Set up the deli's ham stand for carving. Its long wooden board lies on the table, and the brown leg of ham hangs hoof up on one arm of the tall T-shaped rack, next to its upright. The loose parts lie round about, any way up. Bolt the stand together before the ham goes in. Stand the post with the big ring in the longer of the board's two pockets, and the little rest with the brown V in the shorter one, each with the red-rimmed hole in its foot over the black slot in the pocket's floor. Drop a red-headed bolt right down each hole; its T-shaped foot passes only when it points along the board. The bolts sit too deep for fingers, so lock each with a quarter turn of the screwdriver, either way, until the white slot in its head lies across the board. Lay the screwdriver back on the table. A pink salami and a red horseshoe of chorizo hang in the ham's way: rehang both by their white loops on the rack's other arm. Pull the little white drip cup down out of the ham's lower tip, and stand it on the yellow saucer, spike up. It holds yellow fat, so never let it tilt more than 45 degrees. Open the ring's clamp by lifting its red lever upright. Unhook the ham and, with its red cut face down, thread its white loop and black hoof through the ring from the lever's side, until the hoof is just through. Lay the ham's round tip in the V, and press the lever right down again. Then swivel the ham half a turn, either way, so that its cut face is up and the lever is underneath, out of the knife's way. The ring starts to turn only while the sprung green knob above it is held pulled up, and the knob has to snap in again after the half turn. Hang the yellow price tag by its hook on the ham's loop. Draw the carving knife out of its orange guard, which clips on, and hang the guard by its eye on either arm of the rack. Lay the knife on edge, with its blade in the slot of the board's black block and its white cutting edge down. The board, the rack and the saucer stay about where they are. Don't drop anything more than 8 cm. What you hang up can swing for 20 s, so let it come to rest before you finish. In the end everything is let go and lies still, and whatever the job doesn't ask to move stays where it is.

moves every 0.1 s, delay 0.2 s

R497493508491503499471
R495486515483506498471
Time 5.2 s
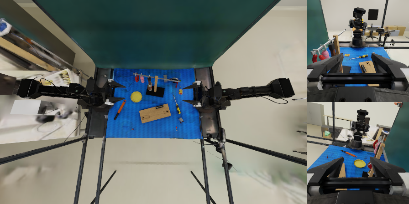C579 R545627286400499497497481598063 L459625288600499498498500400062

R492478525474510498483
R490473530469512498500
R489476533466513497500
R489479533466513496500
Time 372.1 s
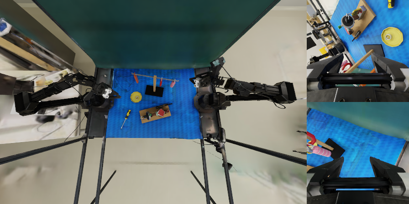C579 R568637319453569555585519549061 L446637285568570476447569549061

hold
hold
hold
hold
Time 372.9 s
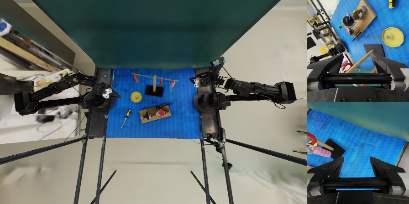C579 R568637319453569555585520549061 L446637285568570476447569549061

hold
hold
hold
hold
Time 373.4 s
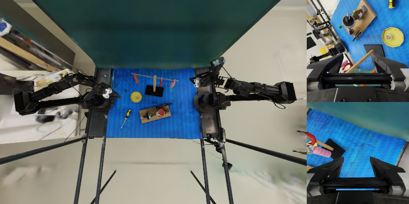C579 R568637319453569555585520549061 L446637285568570476447569549061

done
